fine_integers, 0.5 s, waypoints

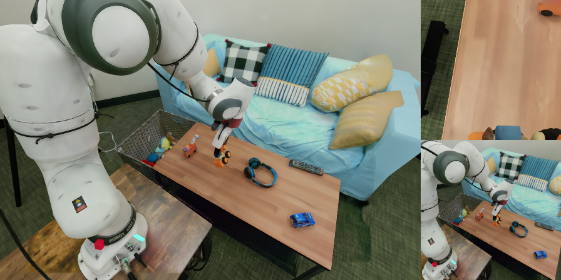R 460 -86 183, -19 17 -97, 97 17 -16, 75. Camera 3 -359 820, 56 40 -73, 58 -82 0
46045,-8570,18261,-18728,-21960,-139,7531

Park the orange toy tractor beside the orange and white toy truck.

49176,2293,14849,-18105,-17345,-5286,3462
